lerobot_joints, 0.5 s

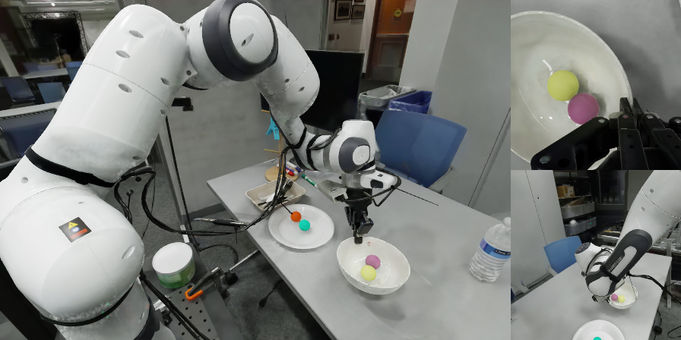R joints 21 44 -19 -103 -2 136 35, 610 -11 77, -13 -27 -95, 43 85 -30, 5. Camera 92 -327 641, 44 75 -50, 85 -53 -6
{"j1.pos": 21.4, "j2.pos": 44.1, "j3.pos": -19.1, "j4.pos": -102.7, "j5.pos": -2.5, "j6.pos": 135.9, "j7.pos": 35.3, "grip.pos": 5}

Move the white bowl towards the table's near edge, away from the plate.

{"j1.pos": 22.0, "j2.pos": 41.9, "j3.pos": -19.7, "j4.pos": -104.3, "j5.pos": -3.2, "j6.pos": 134.3, "j7.pos": 35.5, "grip.pos": 0}
